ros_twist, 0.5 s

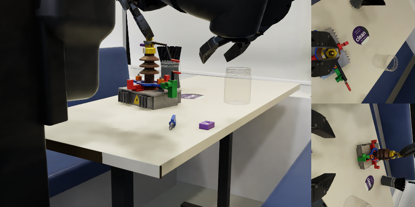R 313 -267 202, 37 70 -61, 89 -46 1, 84. L 484 73 264, 37 -35 -86, -70 -71 -1, 24. Camera -680 -699 297, 83 53 -21, 54 -84 0

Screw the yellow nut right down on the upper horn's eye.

right_twist: {linear: {x: 0.000, y: 0.000, z: 0.000}, angular: {x: 0.00, y: 0.00, z: 0.00}}
right_gripper: {position: 0.085}
left_twist: {linear: {x: -0.001, y: 0.001, z: -0.001}, angular: {x: 0.00, y: 0.00, z: -0.01}}
left_gripper: {position: 0.037}
